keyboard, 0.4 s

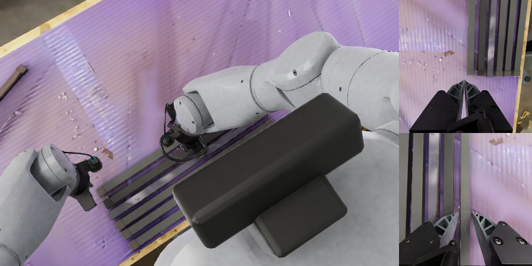R -52 1131 213, -24 97 -9, -55 -6 83, 26. L -264 1063 98, 7 100 5, 56 0 -83, 0. Camera 1147, 0 98 20, 100 0 0

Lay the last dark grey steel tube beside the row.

R> x1
